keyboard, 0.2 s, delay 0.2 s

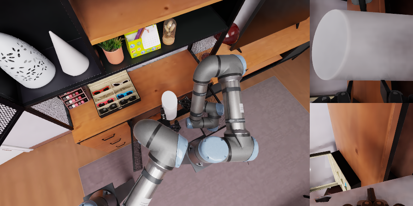R 170 1033 446, -82 44 37, 24 85 -47, 0. L 55 1025 369, -10 36 93, 15 93 -34, 44. Camera 644, 0 92 39, 100 0 0

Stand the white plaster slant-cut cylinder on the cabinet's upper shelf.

R> d4 f11 L> d4 f10 w1
